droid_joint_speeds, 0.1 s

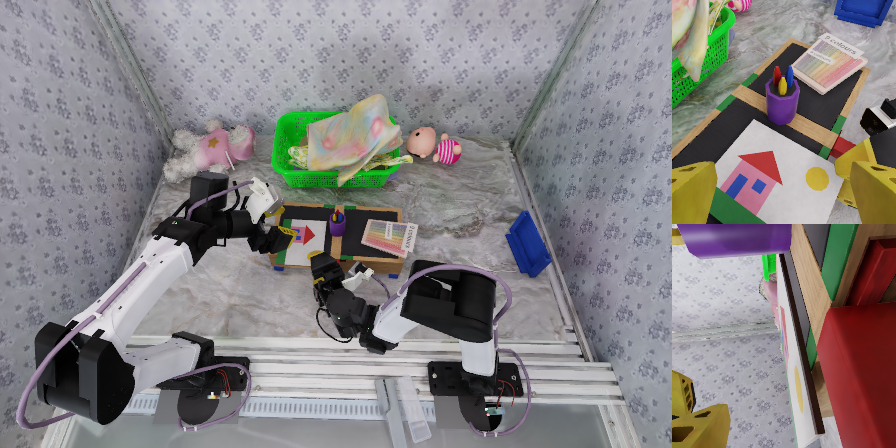R joints 73 110 32 68 45 99, 236 59 105, 88 46 -10, -11 -1 -99, 54. L joints -17 64 49 -25 40 26, 274 118 212, 40 -77 -50, -88 -48 4, 69. Camera -171 -8 869, 56 2 -83, 3 -100 -1

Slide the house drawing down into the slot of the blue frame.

[0.00, 0.00, 0.00, 0.00, 0.00, 0.00, 0.43, 0.01, 0.03, 0.00, 0.01, 0.02, -0.02, 0.25]
